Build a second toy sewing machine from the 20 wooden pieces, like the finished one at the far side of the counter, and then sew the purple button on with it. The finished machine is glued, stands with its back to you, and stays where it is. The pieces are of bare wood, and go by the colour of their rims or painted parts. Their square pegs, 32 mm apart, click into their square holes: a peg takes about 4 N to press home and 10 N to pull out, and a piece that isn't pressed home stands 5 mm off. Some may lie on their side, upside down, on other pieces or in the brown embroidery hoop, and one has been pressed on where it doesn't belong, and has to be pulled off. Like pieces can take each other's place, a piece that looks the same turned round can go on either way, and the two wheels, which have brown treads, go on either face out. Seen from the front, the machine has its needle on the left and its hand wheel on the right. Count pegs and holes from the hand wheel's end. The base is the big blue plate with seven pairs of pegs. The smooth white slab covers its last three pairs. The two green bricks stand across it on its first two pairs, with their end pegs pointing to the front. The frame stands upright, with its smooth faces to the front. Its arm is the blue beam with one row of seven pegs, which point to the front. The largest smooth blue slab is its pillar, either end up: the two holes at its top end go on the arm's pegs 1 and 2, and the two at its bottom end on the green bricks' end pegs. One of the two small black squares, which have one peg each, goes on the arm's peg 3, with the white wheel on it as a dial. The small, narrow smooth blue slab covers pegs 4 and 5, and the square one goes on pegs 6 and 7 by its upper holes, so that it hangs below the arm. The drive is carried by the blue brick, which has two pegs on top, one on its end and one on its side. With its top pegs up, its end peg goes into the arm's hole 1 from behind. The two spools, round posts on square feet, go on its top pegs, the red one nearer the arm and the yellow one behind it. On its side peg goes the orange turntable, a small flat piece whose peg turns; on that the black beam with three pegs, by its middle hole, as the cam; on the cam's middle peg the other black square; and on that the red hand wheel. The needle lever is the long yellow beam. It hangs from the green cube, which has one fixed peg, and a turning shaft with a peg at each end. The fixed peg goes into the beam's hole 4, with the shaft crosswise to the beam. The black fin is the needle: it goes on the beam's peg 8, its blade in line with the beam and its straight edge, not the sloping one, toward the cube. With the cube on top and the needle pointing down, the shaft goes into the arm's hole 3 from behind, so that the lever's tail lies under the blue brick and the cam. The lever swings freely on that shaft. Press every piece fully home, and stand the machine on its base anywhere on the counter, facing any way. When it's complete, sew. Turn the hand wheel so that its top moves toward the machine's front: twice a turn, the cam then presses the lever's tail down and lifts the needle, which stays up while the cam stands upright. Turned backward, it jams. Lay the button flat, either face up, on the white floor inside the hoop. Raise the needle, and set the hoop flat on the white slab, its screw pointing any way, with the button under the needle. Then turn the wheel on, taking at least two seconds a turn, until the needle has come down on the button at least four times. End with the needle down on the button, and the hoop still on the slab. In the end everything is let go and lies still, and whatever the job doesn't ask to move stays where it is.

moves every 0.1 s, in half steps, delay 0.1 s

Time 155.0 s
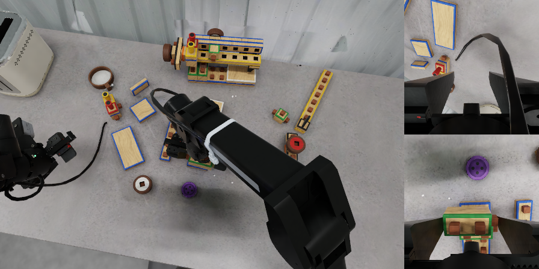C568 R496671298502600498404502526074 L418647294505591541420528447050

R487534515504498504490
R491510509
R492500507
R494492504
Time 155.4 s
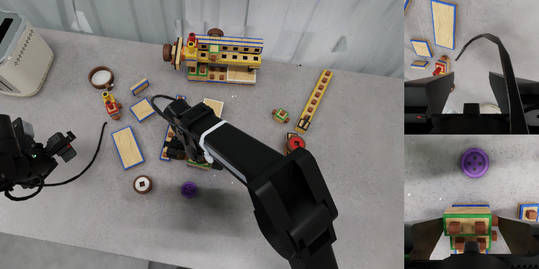C568 R495678299501600498403502524074 L418647294505591541420528447050

R494492504
R494492504
R494492504
R496492502
R496492502
R496494502
R496494500
R498496500
hold
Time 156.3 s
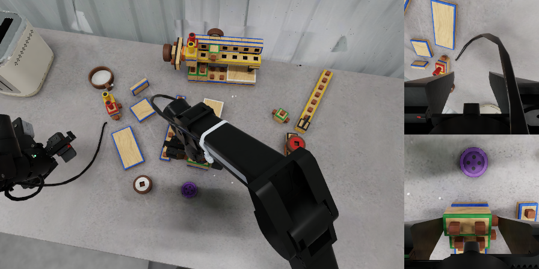C568 R495678300501600499403501524074 L418647294505591541420528447050

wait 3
R498502502502498500490
R498504502
R498506502
R500506500
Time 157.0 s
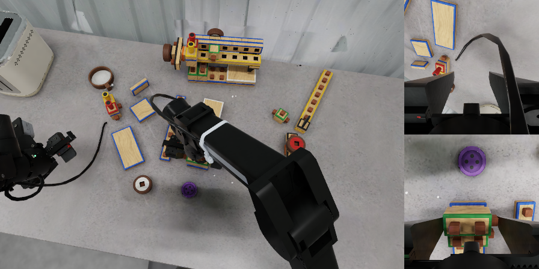C568 R494678300500600500403500524074 L418647294505591541420528447050

R500508498
R500508498
R502508498
R504508498
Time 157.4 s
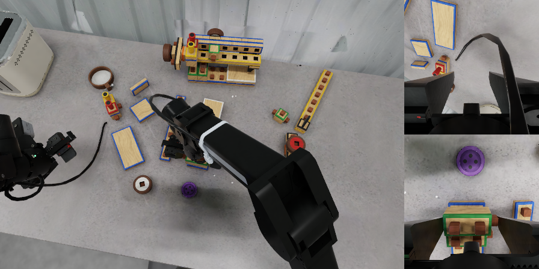C568 R494678300500600501403499524074 L418647294505591541420528447050

R504510498
R504510498
R504510498
R504508498
R502506498
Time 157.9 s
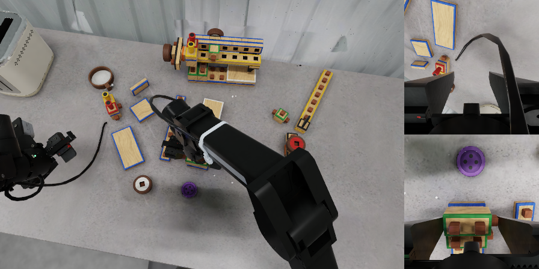C568 R494678300500600500403500524074 L418647294505591541420528447050

R502506500
R502506500
R502504500
R500504500
R500504500
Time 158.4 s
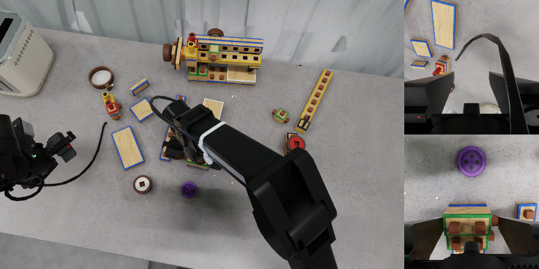C568 R494679300500600500403500524074 L418647294505591541420528447050

R500506500
R500508498
R498506498
hold
